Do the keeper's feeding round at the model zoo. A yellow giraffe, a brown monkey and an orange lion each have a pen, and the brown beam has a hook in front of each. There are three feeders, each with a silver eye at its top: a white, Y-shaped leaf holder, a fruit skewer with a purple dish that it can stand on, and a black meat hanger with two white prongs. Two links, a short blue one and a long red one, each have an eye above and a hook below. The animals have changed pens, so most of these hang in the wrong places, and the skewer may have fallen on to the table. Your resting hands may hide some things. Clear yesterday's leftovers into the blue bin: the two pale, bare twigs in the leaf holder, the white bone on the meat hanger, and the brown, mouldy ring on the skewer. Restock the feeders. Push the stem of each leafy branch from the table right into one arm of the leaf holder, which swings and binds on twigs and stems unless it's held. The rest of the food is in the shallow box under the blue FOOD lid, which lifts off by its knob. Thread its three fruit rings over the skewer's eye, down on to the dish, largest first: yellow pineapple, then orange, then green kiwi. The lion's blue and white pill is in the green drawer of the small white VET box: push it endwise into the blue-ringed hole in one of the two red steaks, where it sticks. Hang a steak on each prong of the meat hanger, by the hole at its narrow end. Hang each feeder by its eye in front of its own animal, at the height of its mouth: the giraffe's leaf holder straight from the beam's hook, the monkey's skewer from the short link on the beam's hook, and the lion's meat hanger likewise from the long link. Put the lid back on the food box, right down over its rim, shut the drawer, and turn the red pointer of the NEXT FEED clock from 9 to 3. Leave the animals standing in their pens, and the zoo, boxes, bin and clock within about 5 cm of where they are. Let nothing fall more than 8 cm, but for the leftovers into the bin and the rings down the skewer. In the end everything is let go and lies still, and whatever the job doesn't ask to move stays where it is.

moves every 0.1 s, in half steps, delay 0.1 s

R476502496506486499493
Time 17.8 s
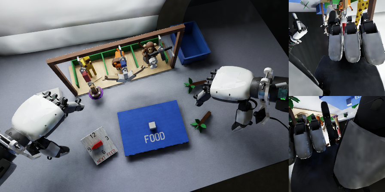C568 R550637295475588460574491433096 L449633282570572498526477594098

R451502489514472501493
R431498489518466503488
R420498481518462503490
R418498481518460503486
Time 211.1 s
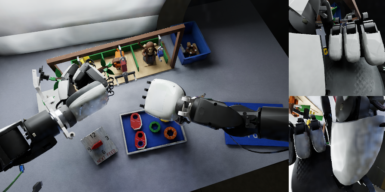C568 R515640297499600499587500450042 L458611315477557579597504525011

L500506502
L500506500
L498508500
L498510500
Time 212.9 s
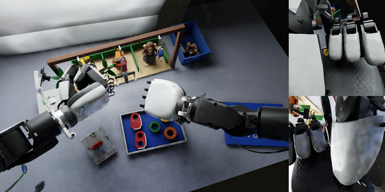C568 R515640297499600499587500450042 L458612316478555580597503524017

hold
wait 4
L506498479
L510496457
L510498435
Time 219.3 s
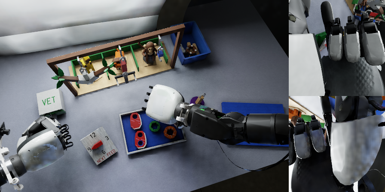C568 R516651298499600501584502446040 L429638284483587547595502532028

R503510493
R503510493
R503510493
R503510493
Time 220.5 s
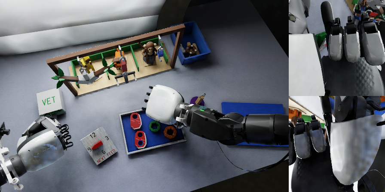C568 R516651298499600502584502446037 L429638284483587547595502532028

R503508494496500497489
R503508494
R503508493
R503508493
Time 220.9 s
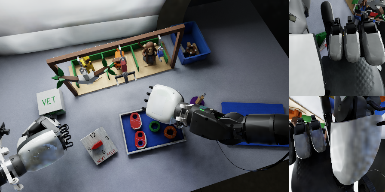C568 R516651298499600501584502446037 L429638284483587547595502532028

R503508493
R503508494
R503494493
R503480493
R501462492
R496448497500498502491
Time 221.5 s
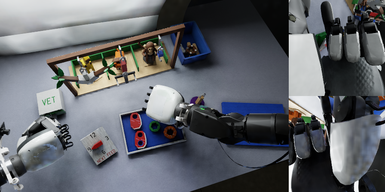C568 R517650296502600498584498446028 L429638284483587547595502532028

R493458503
R494474509
R497486507
R495490505
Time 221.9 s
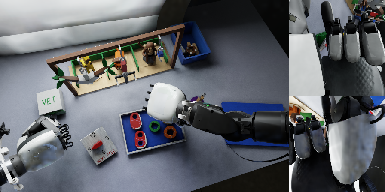C568 R517646296501600498585498447025 L429638284483587547595502532028

R495490503
R495490503
R495492503
R497494504
R498496502
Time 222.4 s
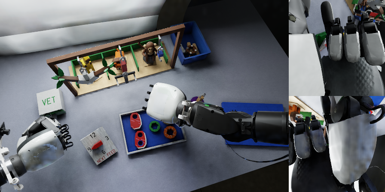C568 R516645296500600499585499447025 L429638284483587547595502532028

hold
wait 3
R498504498509494496507
R499508496516486493507
R498512489516482491513
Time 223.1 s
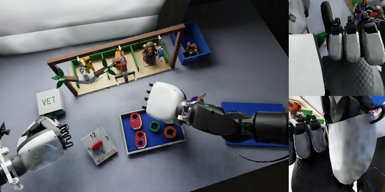C568 R517644298502600506586501450025 L429638284483587547595502532028

R498514487516482491513
R496514487514484492517
R498512489514484492514
R500514492507492495511
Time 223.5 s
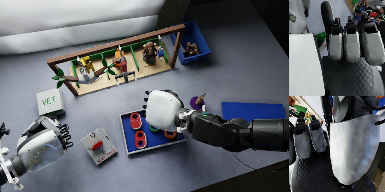C568 R516646297507598518592501461037 L429638284483587547595502532028

R499518494500498498508
R500518498498500498506
R500514498500500498505
R502508500
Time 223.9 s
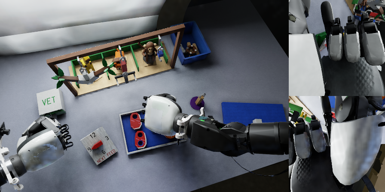C568 R516648296508598519592500462040 L429638284483587547595502532028

R502504500
hold
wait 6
R500506500
R500510500
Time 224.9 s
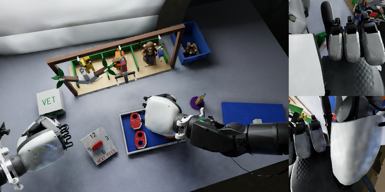C568 R516649296508598519592500462040 L429638284483587547595502532028

R500512500
R500510500
R498508500
R498504502
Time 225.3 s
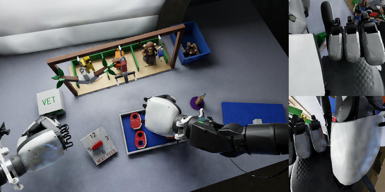C568 R516651296508598519592500462040 L429638284483587547595502532028

R493502503
R489500506
R489500504
R487502502
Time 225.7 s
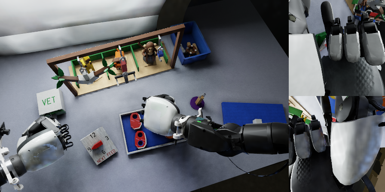C568 R515651297509598520592500461040 L429638284483587547595502532028

R487502502
R490504500
R494504499
R496506497
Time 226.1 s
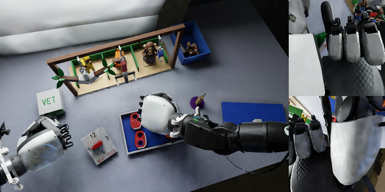C568 R514651298508598520592500461040 L429638284483587547595502532028

R499510496
R501512496
R501514494
R500500500500500500500
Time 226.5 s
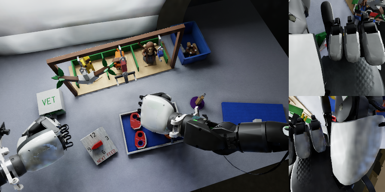C568 R513651298507597522592502462040 L429638284483587547595502532028

R500500500
hold
hold
R500500498498496500500
R503500496496494499500
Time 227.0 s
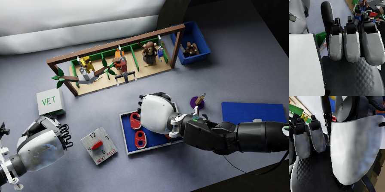C568 R513651298507598521593501462041 L429638284483587547595502532028

R503498496496492499500
R502496498496492499500
R502498500
R504498503
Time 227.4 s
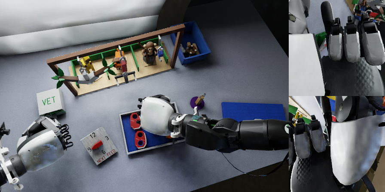C568 R513652296506598518594500467041 L429638284483587547595502532028

R502502502
R502504500
R500506500
R502508500
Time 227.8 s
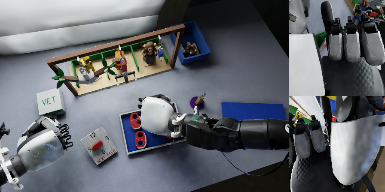C568 R513652297506598519594500467041 L429638284483587547595502532028

R502508500
R502510500
R502508500
R500500500
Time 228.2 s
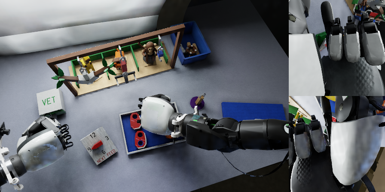C568 R513652297506598519594501467041 L429638284483587547595502532028

hold
hold
hold
hold
